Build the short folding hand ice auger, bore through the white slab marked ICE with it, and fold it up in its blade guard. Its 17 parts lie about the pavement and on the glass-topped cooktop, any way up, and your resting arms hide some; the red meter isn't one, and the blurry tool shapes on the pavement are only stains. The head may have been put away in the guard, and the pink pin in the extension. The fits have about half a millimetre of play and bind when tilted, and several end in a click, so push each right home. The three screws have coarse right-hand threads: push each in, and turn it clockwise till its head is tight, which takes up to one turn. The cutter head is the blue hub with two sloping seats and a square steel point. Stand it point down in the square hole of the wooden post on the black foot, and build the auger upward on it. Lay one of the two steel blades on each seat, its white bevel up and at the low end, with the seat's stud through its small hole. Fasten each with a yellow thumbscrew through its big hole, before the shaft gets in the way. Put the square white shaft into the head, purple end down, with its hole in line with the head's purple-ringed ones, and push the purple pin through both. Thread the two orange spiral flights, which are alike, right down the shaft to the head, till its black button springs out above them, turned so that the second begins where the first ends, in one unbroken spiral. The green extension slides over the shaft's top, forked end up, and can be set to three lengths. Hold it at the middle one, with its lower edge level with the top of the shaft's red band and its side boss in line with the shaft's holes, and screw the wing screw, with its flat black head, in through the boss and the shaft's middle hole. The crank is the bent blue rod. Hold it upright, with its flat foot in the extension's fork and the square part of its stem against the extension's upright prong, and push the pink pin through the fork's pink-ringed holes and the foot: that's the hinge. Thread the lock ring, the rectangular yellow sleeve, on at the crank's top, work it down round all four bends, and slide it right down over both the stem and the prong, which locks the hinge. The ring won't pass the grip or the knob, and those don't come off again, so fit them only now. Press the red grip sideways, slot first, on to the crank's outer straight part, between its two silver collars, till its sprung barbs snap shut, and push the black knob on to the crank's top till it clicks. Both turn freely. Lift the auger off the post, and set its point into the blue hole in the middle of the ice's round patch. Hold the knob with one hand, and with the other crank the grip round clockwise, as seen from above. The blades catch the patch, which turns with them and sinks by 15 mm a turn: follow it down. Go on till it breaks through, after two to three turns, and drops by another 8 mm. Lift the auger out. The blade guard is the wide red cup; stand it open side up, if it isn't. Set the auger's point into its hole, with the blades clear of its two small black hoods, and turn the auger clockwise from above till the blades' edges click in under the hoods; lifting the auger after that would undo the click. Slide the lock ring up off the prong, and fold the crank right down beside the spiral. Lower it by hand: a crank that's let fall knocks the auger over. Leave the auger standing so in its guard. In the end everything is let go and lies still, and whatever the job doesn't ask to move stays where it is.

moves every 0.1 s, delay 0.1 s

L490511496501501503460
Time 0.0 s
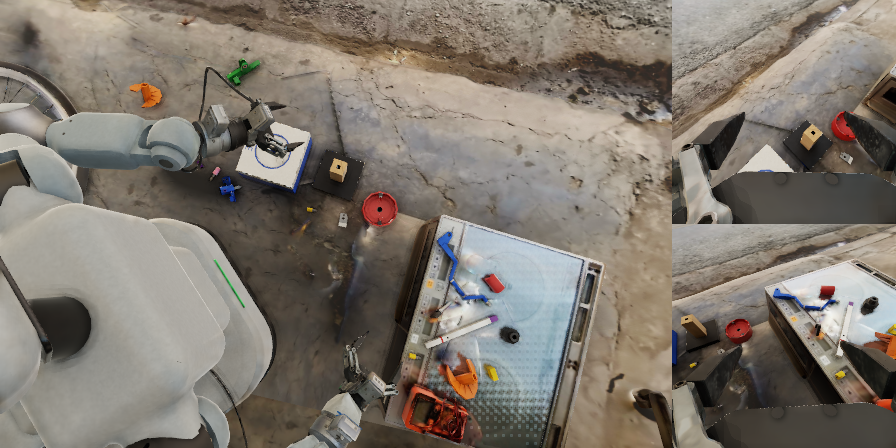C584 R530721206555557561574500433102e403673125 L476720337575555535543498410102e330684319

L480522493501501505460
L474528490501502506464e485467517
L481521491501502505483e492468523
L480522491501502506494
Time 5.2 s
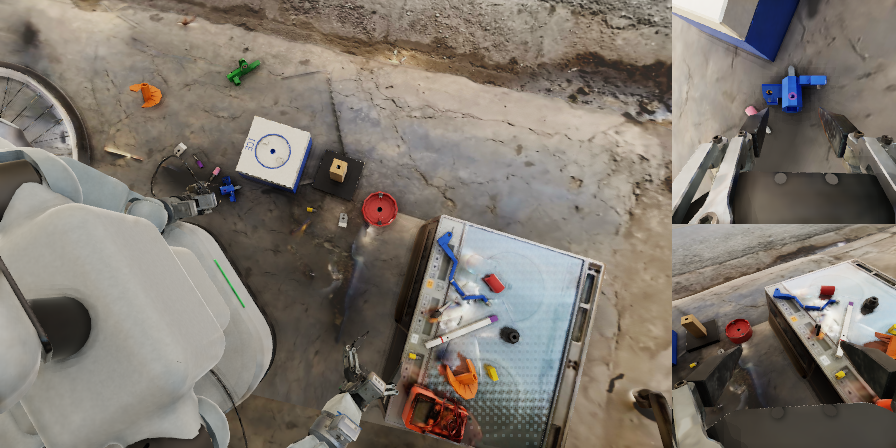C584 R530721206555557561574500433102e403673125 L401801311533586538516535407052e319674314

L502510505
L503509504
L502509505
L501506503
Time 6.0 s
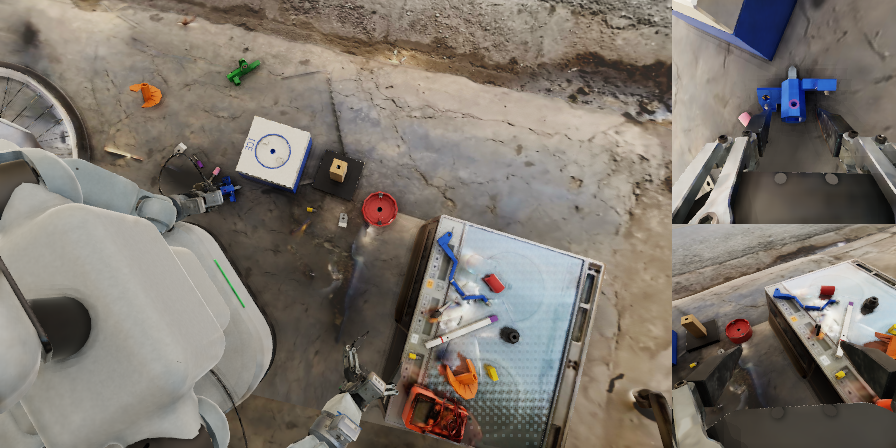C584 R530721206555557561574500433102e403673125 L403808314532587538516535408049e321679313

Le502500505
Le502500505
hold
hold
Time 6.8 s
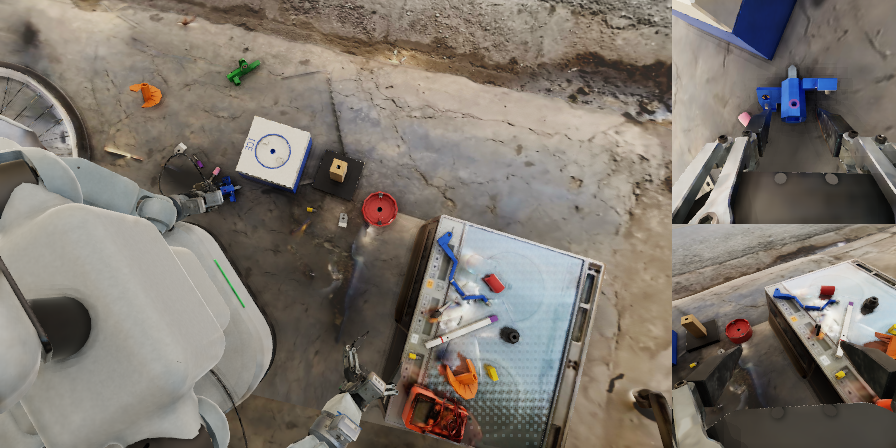C584 R530721206555557561574500433102e403673125 L403808314532587538516535408049e322679313

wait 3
L501503501499498506500
L502506503499497511500
L510501503499497506500
L507499502
L502500501e503500505
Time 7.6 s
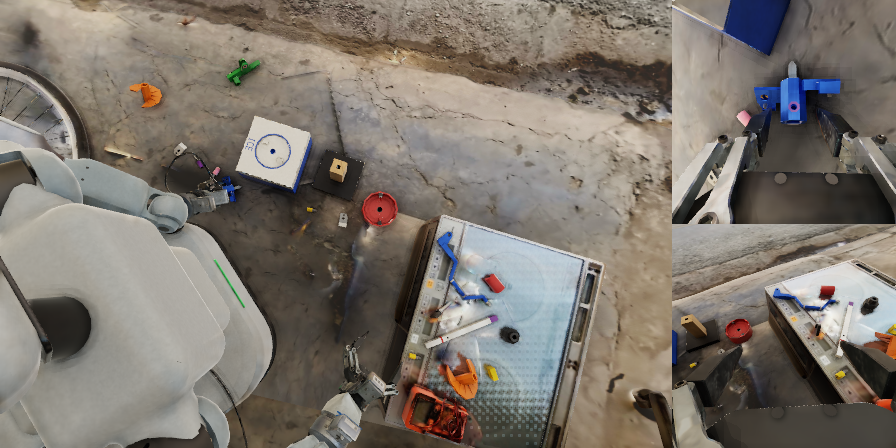C584 R530721206555557561574500433102e403673125 L403809314522590538515535408049e324683312

Le503500505
hold
hold
hold
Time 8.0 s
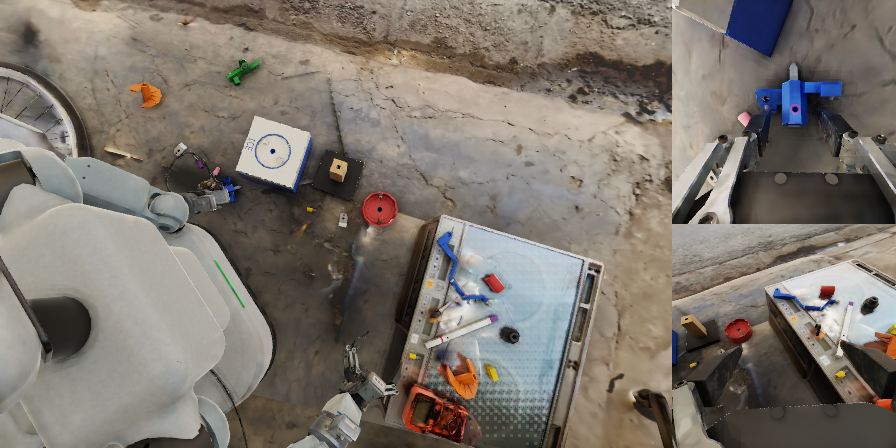C584 R530721206555557561574500433102e403673125 L404809315522590538516535408049e325683313

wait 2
L500500500500500500460
L500500500500500500460
L500500500500500500463
L500500500500500500475
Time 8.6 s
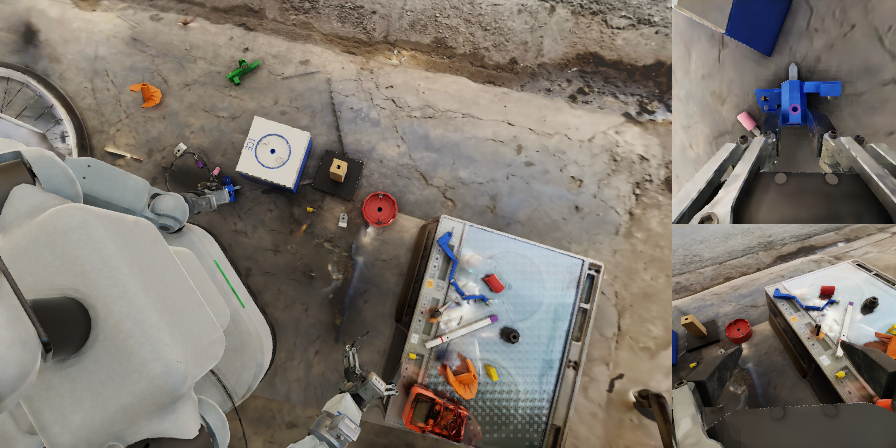C584 R530721206555557561574500433102e403673125 L404809314522590538516535408026e325683313

L500500500500500500475
L500500500500500500475
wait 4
L500485500
L500470500
L509459495493489498490
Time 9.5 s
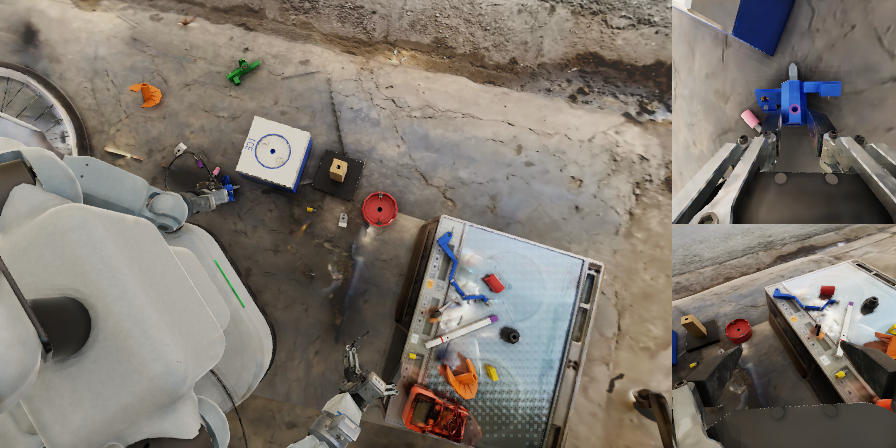C584 R530721206555557561574500433102e403673125 L403806315521590538515535408026e324681314

L516457489485478496490e495485509
L525455493484474495490e499489511
L528457497484475495490
L533460499484475494490
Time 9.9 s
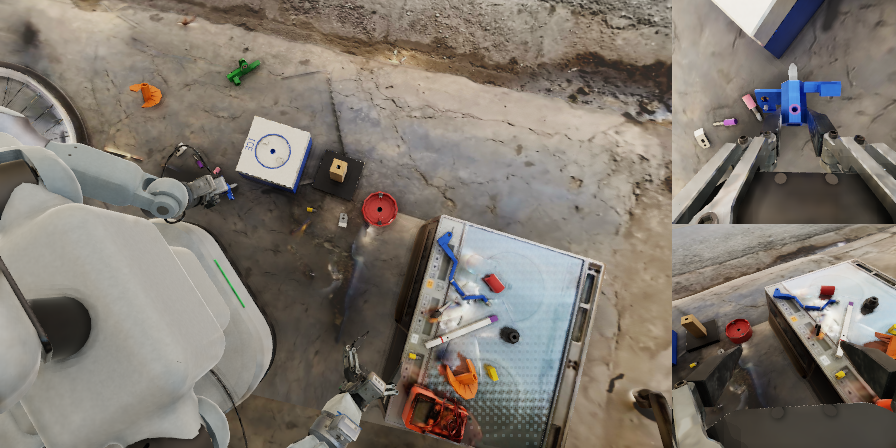C584 R530721206555557561574500433102e403673125 L407790310514596523545515412026e322676317

L531463501485474495490
L532467501485474496490e510505510
L534469503484474496490e515502521
L537471510486475496490
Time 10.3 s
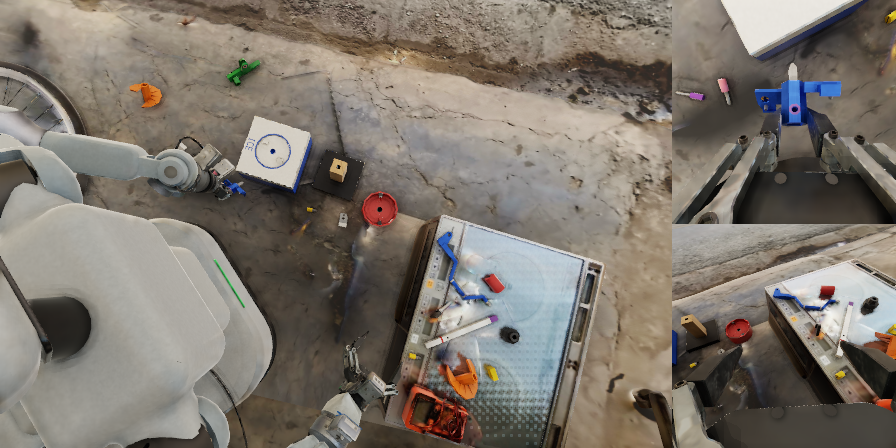C584 R530721206555557561574500433102e403673125 L419777307513599502576492435026e324678317

L537473508485474495490
L539477508485473496490e514511506
L539480510485473497490e516510510
L541482512485474496490
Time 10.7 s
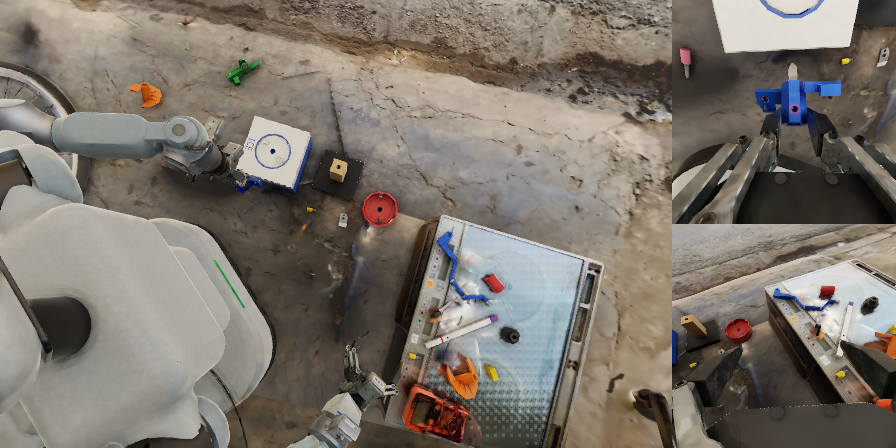C584 R530721206555557561574500433102e403673125 L434766307520597484593476473026e329683319

L542484512484473496490
L544487512484473497490e519519498
L545489513484473497490e521519498
L547492513484474496490
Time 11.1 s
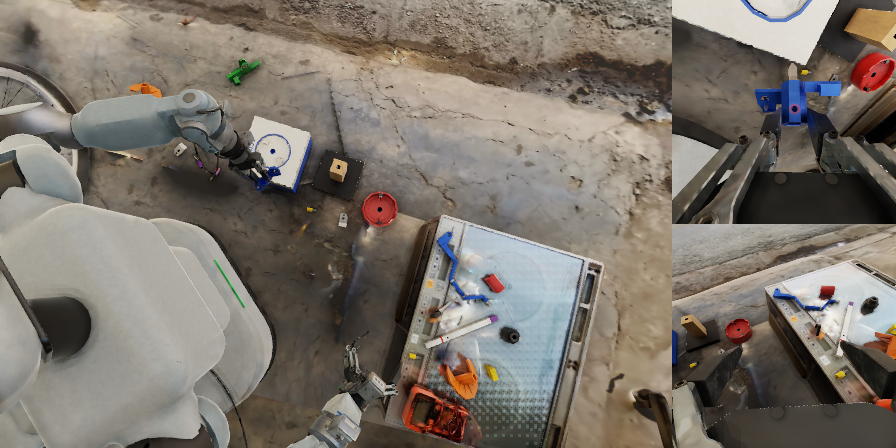C584 R530721206555557561574500433102e403673125 L451760310533590472594471517026e337691319

L549493513483473496490
L551495516483473496490
L552497516483473496490
L554500517482473497490e543536465
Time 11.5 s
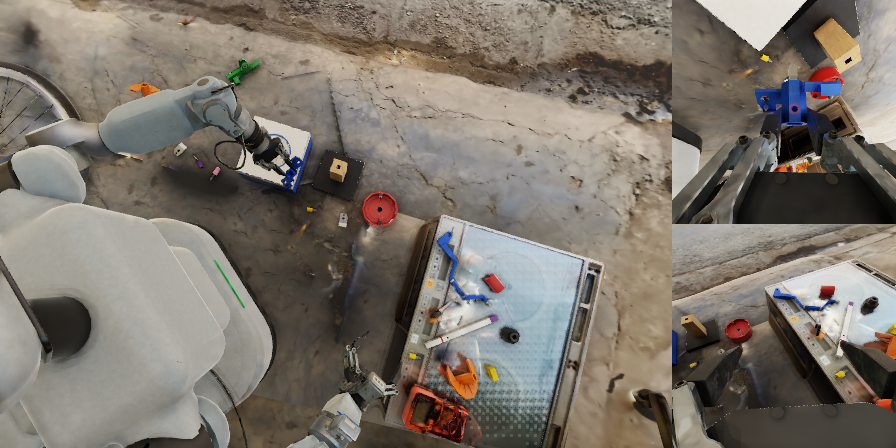C584 R530721206555557561574500433102e403673125 L471757315550580466578476558026e348702312

L555501517482474497490e550536459
L556504519483474496490
L555508521485475497490
L542516515488481498490e543515470
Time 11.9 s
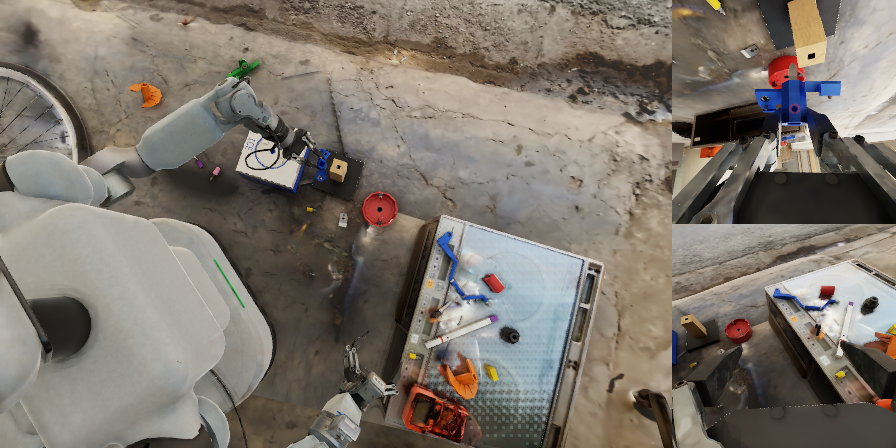C584 R530721206555557561574500433102e403673125 L494759323565569470549492587026e366714299

L530522510491487498490e537511473
L514515506495493499490
L504505504
L501499504
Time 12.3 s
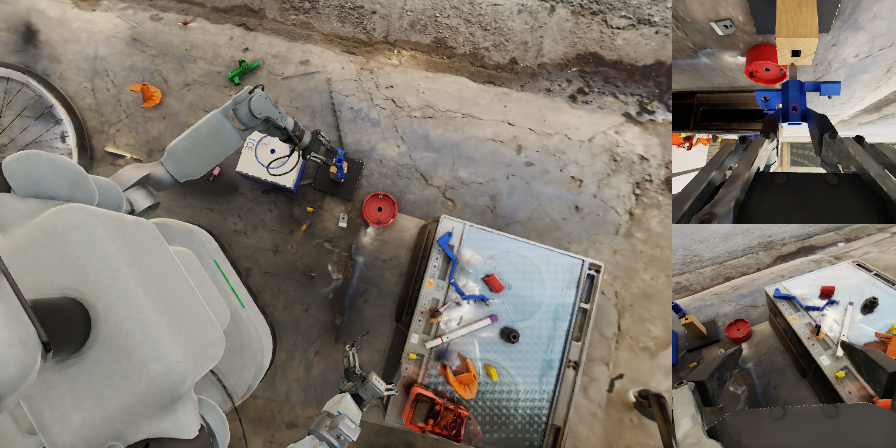C584 R530721206555557561574500433102e403673125 L504765326571565473535501594026e378718291

L501499502
L500499502
L500499502
L501499502
L501499502
L501499502
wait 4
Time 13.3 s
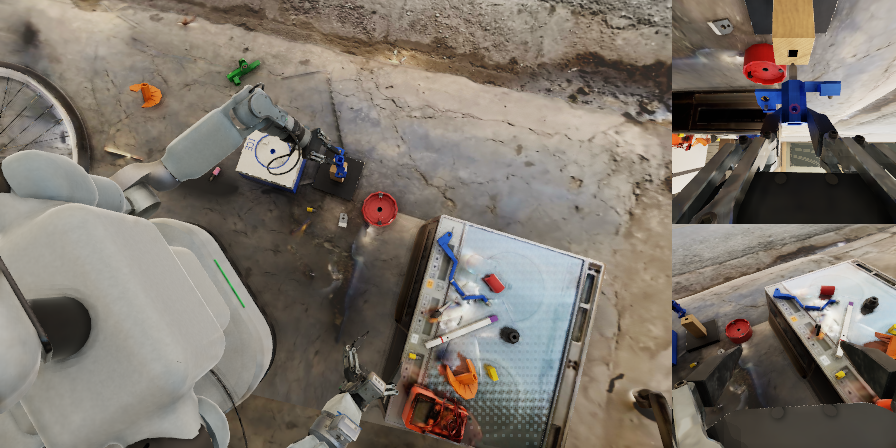C584 R530721206555557561574500433102e403673125 L504765327571565473535500594026e378718291

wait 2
L498501500
L496502500501500499490
L496505499
L497507498
